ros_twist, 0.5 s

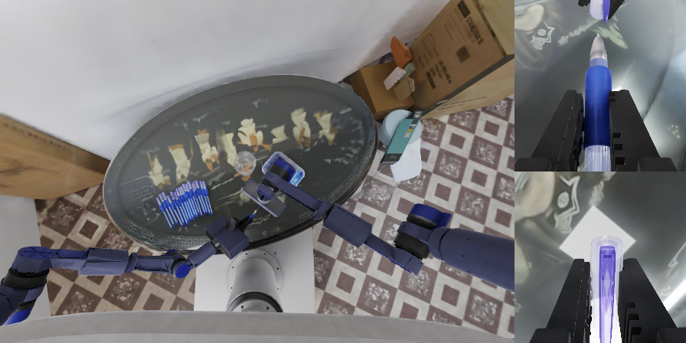R 297 -24 57, -1 0 -100, -58 -81 0, 9. L 225 31 57, 56 -70 -44, -51 -71 49, 9. Base. Head 0 76. Camera 216 0 932, 22 0 -97, 2 -100 0

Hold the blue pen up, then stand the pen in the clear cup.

right_twist: {linear: {x: -0.009, y: -0.034, z: -0.013}, angular: {x: 0.00, y: 0.00, z: 0.00}}
right_gripper: {position: 0.000}
left_twist: {linear: {x: 0.000, y: 0.000, z: 0.000}, angular: {x: 0.00, y: 0.00, z: 0.00}}
left_gripper: {position: 0.000}
cmd_vel: {linear: {x: 0.000, y: 0.000}, angular: {z: 0.000}}
head: {pan: 0.00, tilt: 0.00}
